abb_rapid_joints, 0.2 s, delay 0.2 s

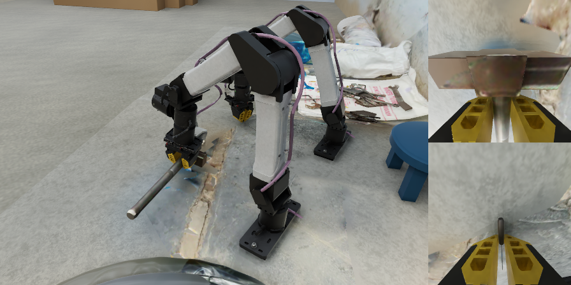R joints 9 113 74 -54 1 35, 332 -176 22, -5 -2 -100, -44 -90 4, 8. L joints -5 94 57 -46 -1 74, 301 208 54, 14 0 -99, -97 -20 -13, 20. Camera -194 741 583, 49 -69 -54, -81 -58 0
T_ROB_R: MoveAbsJ [9.2,112.8,73.7,-54.2,0.6,35.5], vmax, fine, tool0;
T_ROB_R: g_MoveTo 8.3;
T_ROB_L: MoveAbsJ [-4.8,93.6,57.1,-45.7,-1.0,73.9], vmax, fine, tool0;
T_ROB_L: g_MoveTo 20.4;

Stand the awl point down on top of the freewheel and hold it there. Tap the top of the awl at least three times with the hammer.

T_ROB_R: MoveAbsJ [9.2,111.3,74.5,-53.8,-0.5,35.4], vmax, fine, tool0;
T_ROB_R: g_MoveTo 0.0;
T_ROB_L: MoveAbsJ [-4.8,93.9,56.6,-53.7,-0.2,74.4], vmax, fine, tool0;
T_ROB_L: g_MoveTo 0.0;
